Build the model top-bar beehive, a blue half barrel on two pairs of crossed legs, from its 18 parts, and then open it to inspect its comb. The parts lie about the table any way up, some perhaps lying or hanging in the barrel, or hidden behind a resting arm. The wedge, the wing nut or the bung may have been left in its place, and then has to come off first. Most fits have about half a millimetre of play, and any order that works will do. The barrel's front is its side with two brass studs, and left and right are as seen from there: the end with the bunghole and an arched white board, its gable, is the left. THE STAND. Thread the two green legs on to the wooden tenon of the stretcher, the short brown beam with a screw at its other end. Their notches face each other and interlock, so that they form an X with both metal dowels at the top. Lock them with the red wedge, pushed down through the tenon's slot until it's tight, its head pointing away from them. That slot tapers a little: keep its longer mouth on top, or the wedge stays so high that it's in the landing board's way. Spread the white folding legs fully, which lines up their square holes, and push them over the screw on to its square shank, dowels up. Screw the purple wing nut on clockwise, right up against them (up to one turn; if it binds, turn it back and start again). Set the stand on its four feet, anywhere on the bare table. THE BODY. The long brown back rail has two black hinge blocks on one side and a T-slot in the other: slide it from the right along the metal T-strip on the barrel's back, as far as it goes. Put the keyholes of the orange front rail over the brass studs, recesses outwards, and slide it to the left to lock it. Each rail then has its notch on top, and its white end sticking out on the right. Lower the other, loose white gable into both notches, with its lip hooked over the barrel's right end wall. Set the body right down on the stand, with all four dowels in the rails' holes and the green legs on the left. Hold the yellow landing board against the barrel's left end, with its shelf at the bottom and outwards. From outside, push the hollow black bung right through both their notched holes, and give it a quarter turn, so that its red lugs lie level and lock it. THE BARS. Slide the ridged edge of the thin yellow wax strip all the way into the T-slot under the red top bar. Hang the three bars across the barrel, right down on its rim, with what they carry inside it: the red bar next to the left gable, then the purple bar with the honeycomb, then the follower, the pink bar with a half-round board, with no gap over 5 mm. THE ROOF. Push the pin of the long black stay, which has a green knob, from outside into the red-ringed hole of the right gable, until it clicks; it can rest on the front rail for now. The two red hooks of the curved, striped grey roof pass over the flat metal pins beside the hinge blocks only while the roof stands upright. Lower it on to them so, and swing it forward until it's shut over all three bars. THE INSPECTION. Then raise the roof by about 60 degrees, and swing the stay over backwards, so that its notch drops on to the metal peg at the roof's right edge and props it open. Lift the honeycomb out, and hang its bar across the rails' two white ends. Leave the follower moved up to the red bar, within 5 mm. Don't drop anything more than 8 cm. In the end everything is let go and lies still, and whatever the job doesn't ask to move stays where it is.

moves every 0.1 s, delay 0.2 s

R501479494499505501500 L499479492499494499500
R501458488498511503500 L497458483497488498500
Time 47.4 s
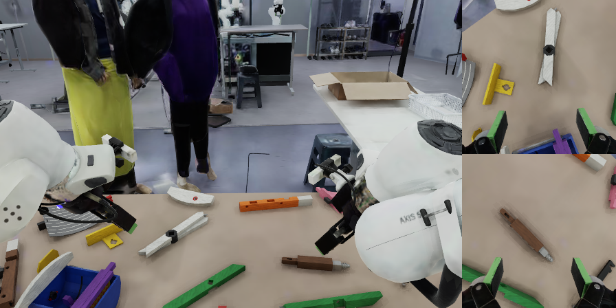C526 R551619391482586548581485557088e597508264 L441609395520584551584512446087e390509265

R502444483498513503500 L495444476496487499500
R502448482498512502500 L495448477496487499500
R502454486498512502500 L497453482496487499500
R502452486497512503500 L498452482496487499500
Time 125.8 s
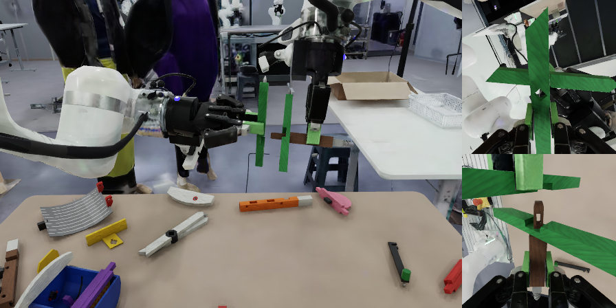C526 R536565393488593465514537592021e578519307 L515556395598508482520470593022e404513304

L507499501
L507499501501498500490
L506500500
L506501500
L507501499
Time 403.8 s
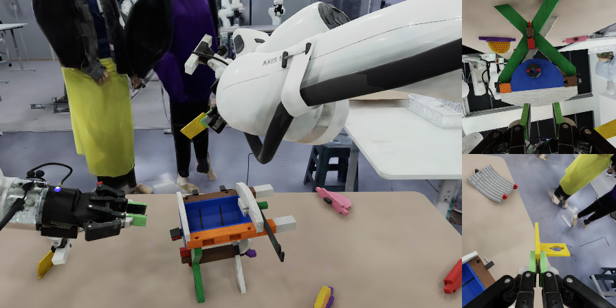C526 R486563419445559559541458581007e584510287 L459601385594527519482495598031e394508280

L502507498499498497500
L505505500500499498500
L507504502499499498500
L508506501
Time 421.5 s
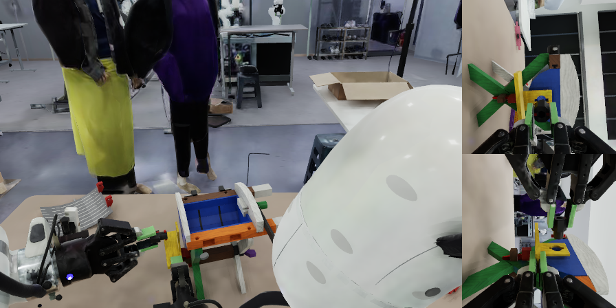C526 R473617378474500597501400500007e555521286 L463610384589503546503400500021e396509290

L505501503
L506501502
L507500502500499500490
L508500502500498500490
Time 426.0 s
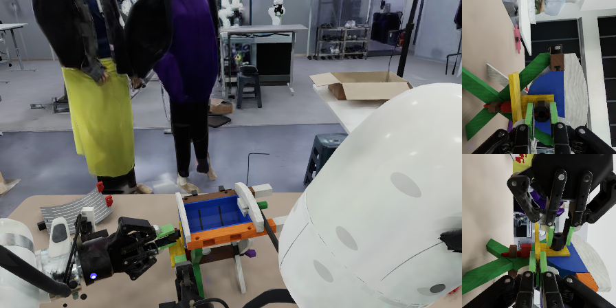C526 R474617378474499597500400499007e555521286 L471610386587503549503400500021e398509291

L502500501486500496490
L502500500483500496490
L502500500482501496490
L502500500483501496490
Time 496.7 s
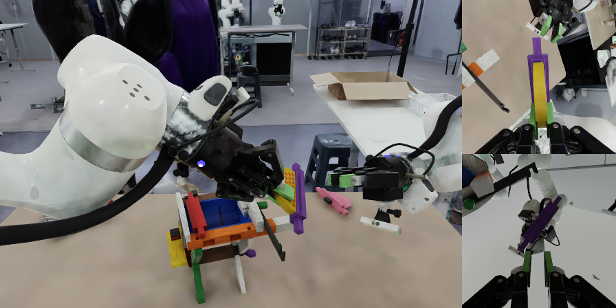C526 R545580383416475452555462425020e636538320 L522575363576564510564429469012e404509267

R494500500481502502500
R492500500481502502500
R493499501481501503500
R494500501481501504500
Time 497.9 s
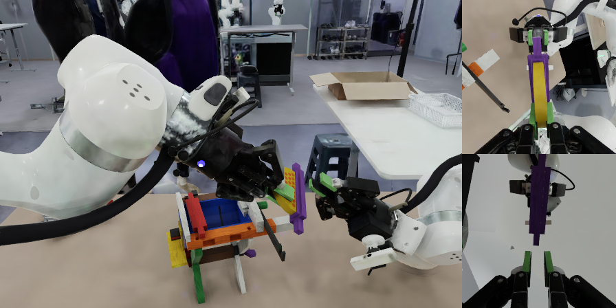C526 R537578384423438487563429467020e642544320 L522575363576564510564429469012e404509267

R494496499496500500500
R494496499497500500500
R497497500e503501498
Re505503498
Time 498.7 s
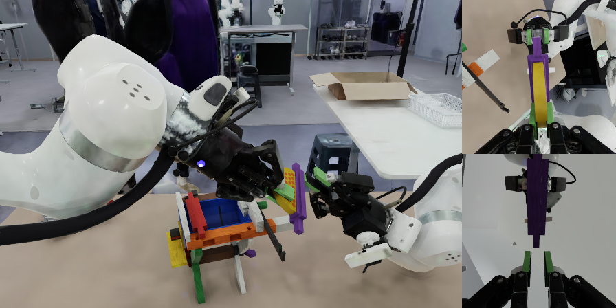C526 R535576384424436490564429471020e643544319 L522575363576564510564429469012e404509267

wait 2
R494496498
R489492497
R486490498
R488491499
R490492500
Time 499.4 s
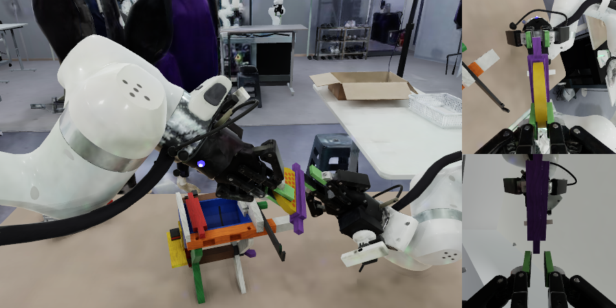C526 R531573383424436489564428471020e642543319 L522575363576564510564429469012e404509267

R491492499
R494495500
R498498501e501501500
R501501501500500501480e503504501
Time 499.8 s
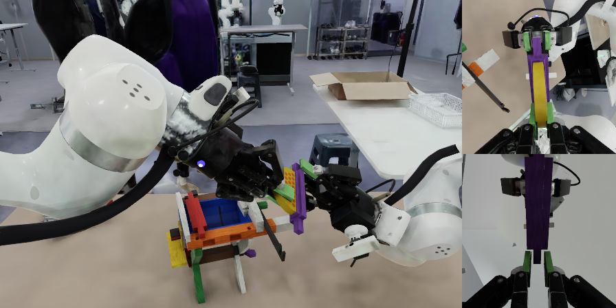C526 R527570383424436489564428471020e641541319 L522575363576564510564429469012e404509267

R501500501500500501480
R500500500500500500483
R500500501500500500490
R500500501500500500491
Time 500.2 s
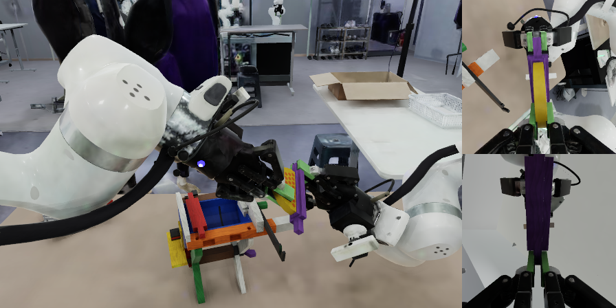C526 R527571383424436490564429471010e641541319 L522575363576564510564429469012e404509267

R500500501500500500491
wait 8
L500500499500500500514
L500500499500500500510
L500500500500500500510
R499499498
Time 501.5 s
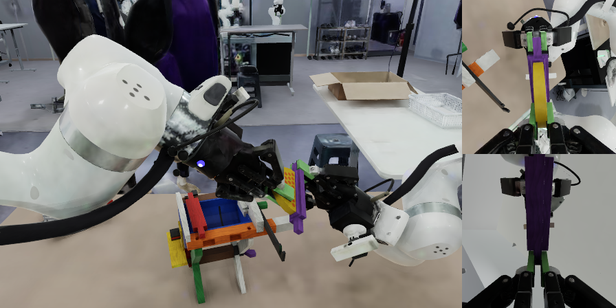C526 R528571384424436490564429471010e641541319 L522575363576564510564429469020e404509267

R499499498
hold
hold
hold
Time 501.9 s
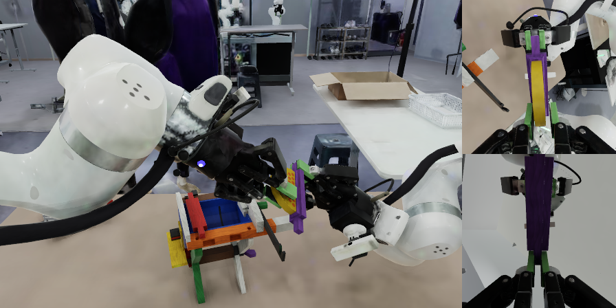C526 R527571383424436490564429471010e641541319 L522575363576564510564429469022e403509266

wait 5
L495495499
L489490498
L484487497
L483488496
L485489496
L485489496
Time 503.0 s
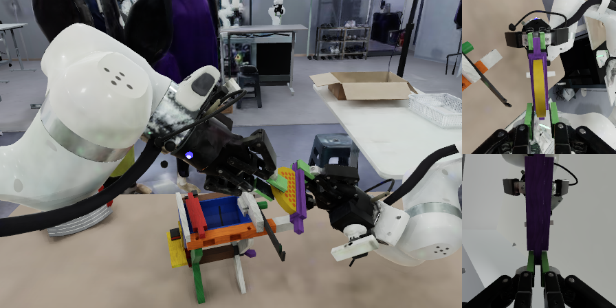C526 R527571383424436490564429471010e641541319 L517571363576564511564429469022e402509263

L491494497
L497499498
hold
hold
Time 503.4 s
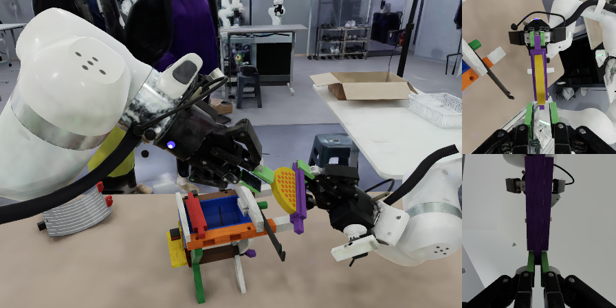C526 R527571383424436490564429471010e641541319 L513568362576564510564429469022e401510258

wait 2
R508506501
R517513502
R529504502
R531491501
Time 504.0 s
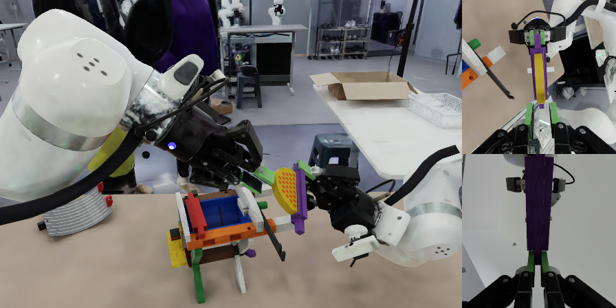C526 R530573383423437490563428471010e642541318 L513568362576564510564429469022e401510259

R524486500
R526480498e508489478
R534472498e510487472
R526480499
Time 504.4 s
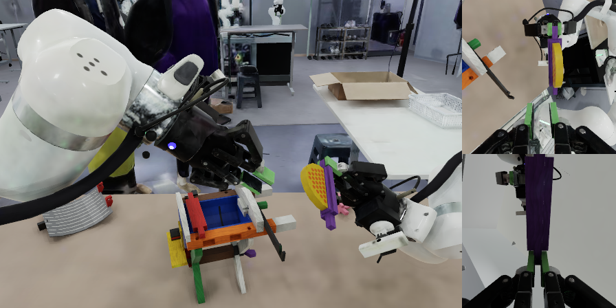C526 R541568384424436490564429471010e645539312 L513568362576564510564429469022e401510259

R509495497
R492503498
R496502501
R504500503
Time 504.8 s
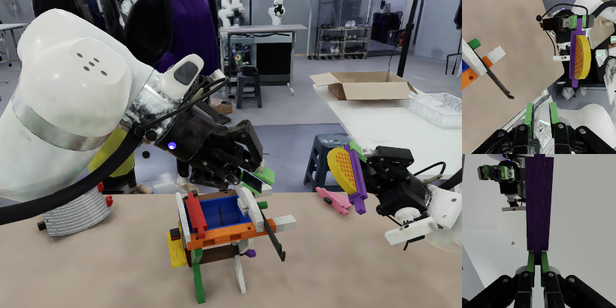C526 R547563383424436489564429471010e647536306 L513568362576564510564429469022e401510259

R503500500
hold
hold
hold
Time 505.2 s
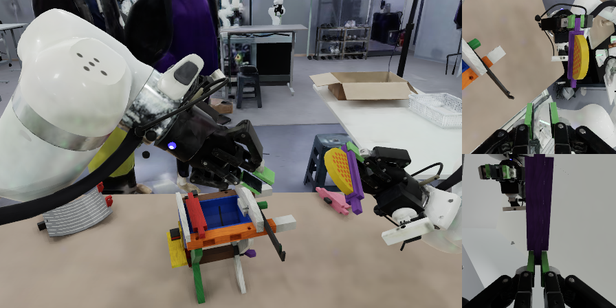C526 R548563384424436490564428471010e646536306 L513568362576564510564429469022e401510259

hold
R501498500e501500500
R503491500502501500490e500497496
R507481499504501500490e499492489
R510472497506502500490e497486483
R511465494508503499490e493481478
R509461491509503498490e490478474
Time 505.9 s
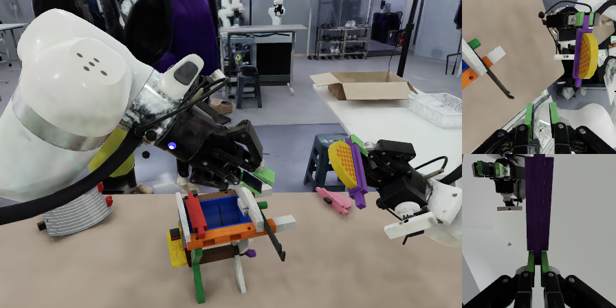C526 R551556383424436487564431466010e646533303 L513568362576564510564430469022e401510259

R509460488510503497490e487476471
R506460486510503497490e482476470
R502462484510502496490e477475471
R496467482509502495490e472475472
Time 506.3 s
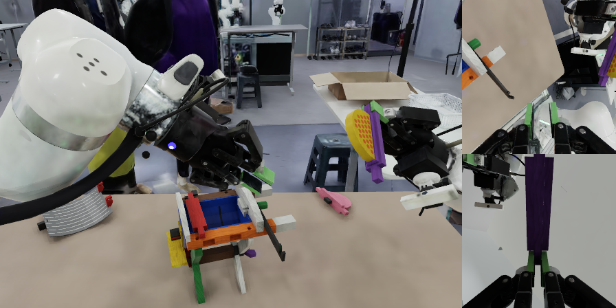C526 R555540378421441481560436452010e641525292 L513568362576564510564430469022e401510259

R492474483508501494490e467476475
R488482485506501493490e463478479
R484491488505500492490e459480485
R481499492502500492490e456483491
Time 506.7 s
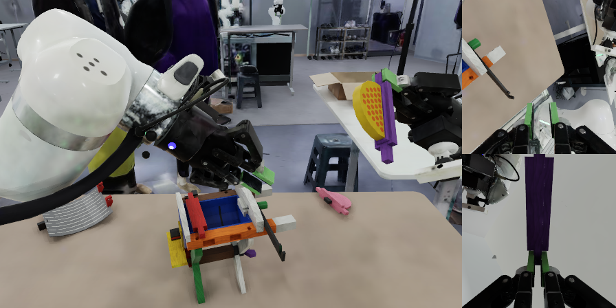C526 R552528371417451475554438443010e629516283 L513568362576564510564430469022e401510259

R480508497500499493490e456487500
R481517502498499494490e457491508
R483524506496499495490e461495515
R487528509494499497490e465499521
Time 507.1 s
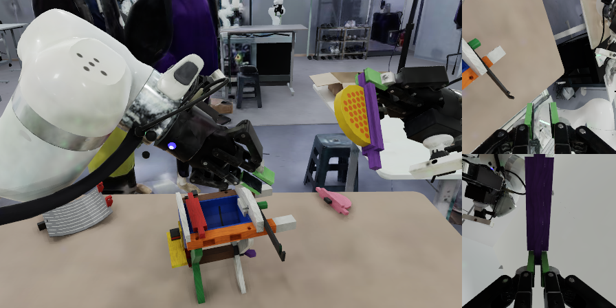C526 R543531369412461473547433443010e613510282 L513568362576564510564430469022e401510259

R491530511492499499490e471502526
R495532514491499501490e477506530
R499532515490499503490e484508533
R502530515490499505490e490511534
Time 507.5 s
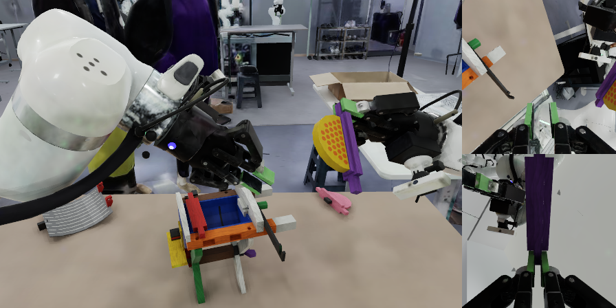C526 R539544373411461476546425452010e601511291 L513568362576564510564430469022e401510259

R506528515490500506490e496512533
R510524514491500507490e503513530
R511520512492500508490e506513527
R510516511493501508490e508512524
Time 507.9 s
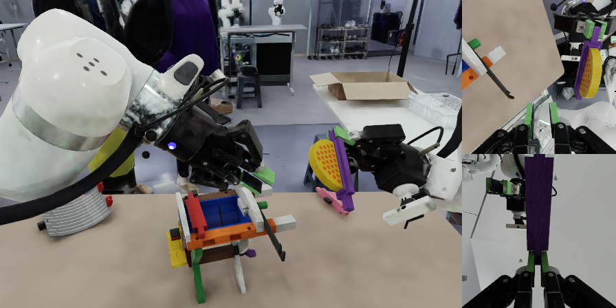C526 R542556379415451482552423464010e598515304 L513568362576564510564430469022e401510259

R511513510494501508490e509511520
R511509507495501508490e510510516
R509506506496501507490e509508513
R506505505497501505490e506506509
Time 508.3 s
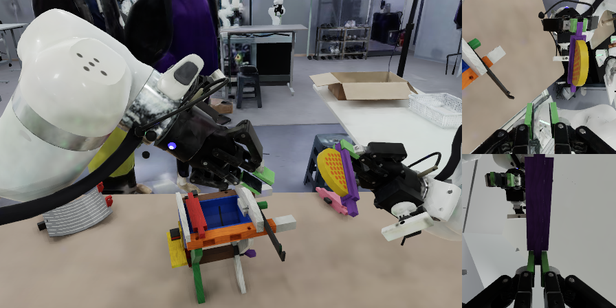C526 R546562382421440487561427470010e601519312 L513568362576564510564430469022e401510259

R503502503498501503490e504503505
R502501502e502501502
hold
hold
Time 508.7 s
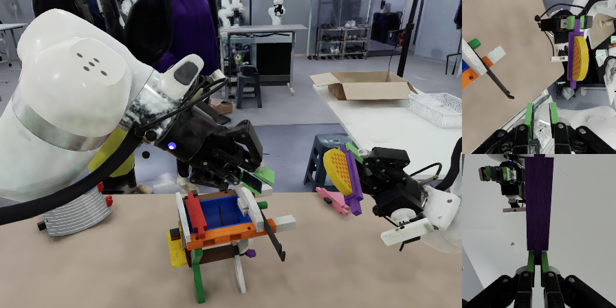C526 R548563383424436490564429471010e603521315 L513568362576564510564430469022e401510258

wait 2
R497496496505497500490 L485500495
R494491491511494500490 L471500490
R493491491513494499490 L467499488
R495494492512495500490 L471499487
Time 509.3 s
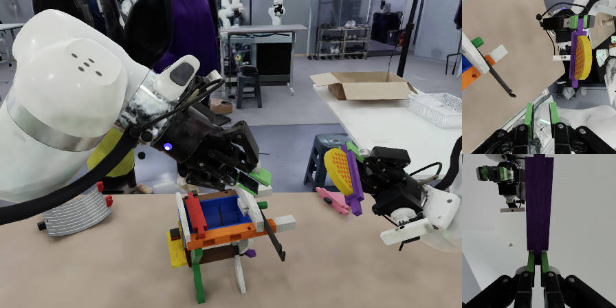C526 R547561381425437482565431468010e603522316 L507568361576565511564430469022e399511255

R496494489512494500490 L471501489
R494493490512494500490 L470500489
R493493492512494499490 L470499488
R494493491512494500490 L469500488
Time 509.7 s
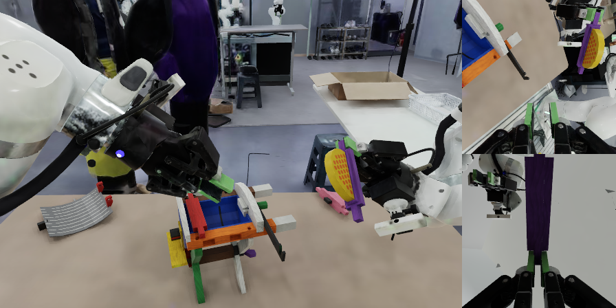C526 R544557378426442466568437462010e602523317 L494568356576564511564430469022e394514244

R495495492512494500490 L469501489
R493495492512494500490 L470500488
R493495491513494500490 L470499488
R494495492512494500490 L470500489
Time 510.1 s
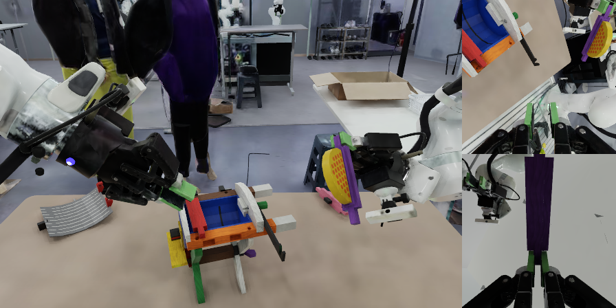C526 R541555374430449450571444457010e600523318 L482568351576564511564430469022e390519235

R494495493511494500490 L469500489
R494497493512494500490 L468500489
R493497493512494499490 L470500489
R490495492514493499490 L484500493
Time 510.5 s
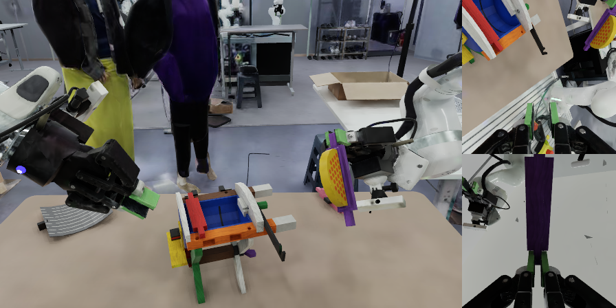C526 R538552371435458437575452454010e598524319 L469568347576564511564430469022e386524227

R489495491516492500490 L497500499
R486496490518491500490 L502500502
R485496491518491500490 L501500502
R485498492518492500490
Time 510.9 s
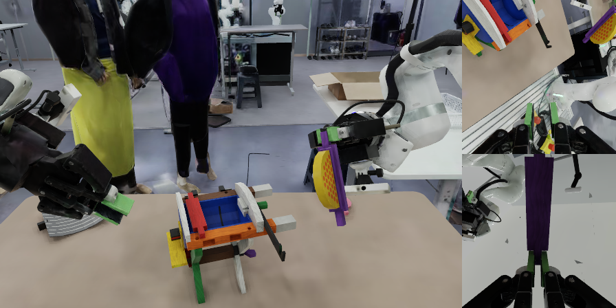C526 R533550366442475422580463453010e595525320 L465568345576564510564430469022e385527224

R484499493518492500490
R483501494518492499490
R482503495518491499490
R482505497518491500490
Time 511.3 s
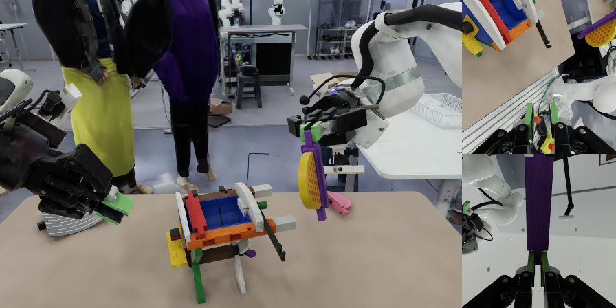C526 R526548363452497412585475454010e591525321 L465568345576564511564430469022e385527224

R482506498518492500490
R483508500518492500490
R484508500518492499490
R485510501518491499490
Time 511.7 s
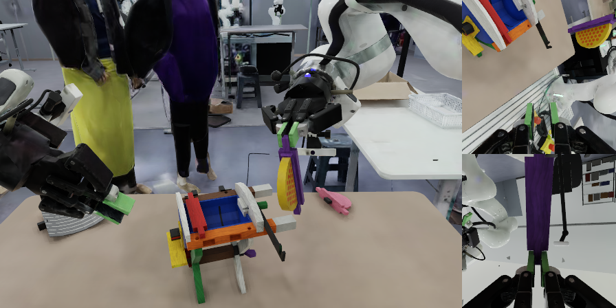C526 R518551361463520409591487460010e586527322 L465568346576564511564430469022e385527224

R485512502518492500490
R486513504518492500490
R486514504518492500490
R487516505518491499490
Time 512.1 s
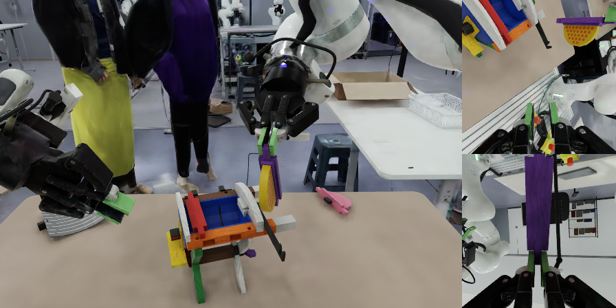C526 R511555362474544414595496469010e580528322 L465568346576564510564430469022e385527224

R486517506518492499490
R488517507518492500490
R489517507518492500490
R492517507518492500490
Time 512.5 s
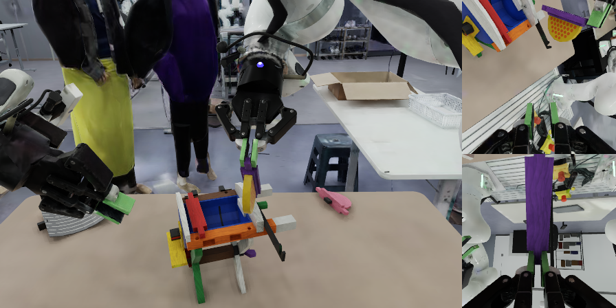C526 R505562364484565426598502481010e575527319 L465568346576564510564430469022e385527224

R491518506518492500490
R493519507518492500490
R493519507519492499490
R494519508518492499490 Le505501498
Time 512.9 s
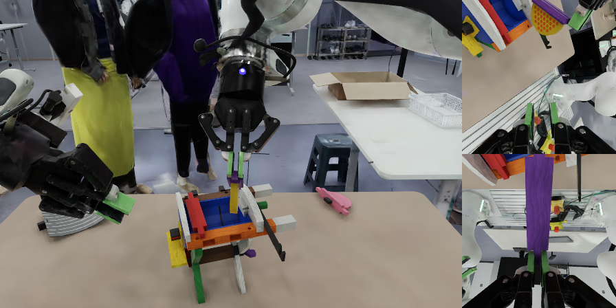C526 R500569367492582443600506494010e573524313 L465568346576564510564430469022e385527224

R494520508518491500490 Le505501498
R495520509518492500490
R495520509519492500490
R496519508518492500490
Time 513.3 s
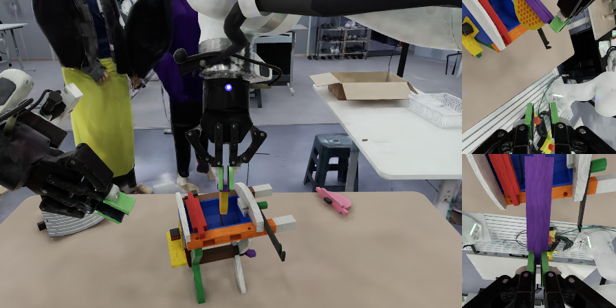C526 R497576371498594466600505508010e574518304 L465568346576564511564429469022e386527224

R496520509518492500490
R497521509516493500490
R497519507514494500490
R499516506511495500490
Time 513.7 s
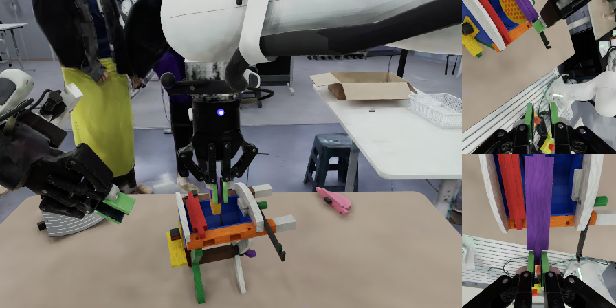C526 R494584374500600491598502521010e577514295 L465568346576564510564430469022e386527224

R501512504506498500490
R502509501
R502507502
R501506502
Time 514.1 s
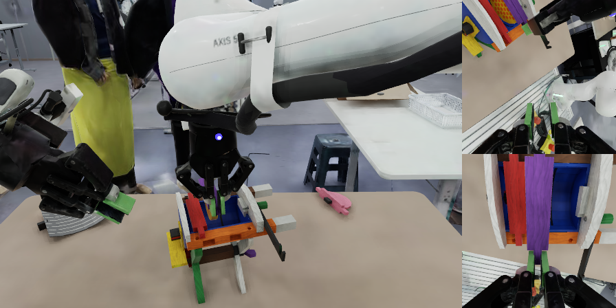C526 R494590375501600499597500524010e578512291 L465568346576564510564430469022e386527224

R500507502
R500507502
R500507502
R501504502
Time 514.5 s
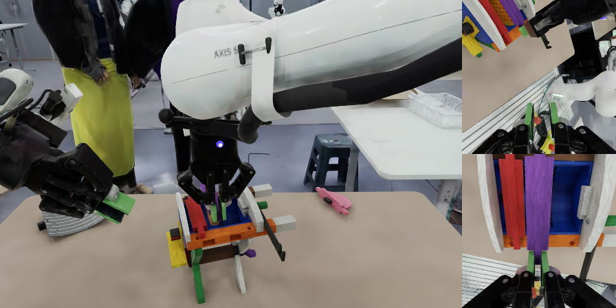C526 R494593375500600500597500524010e578512291 L465568346576564510564430469022e386527224

R501501502
R501499502
hold
hold
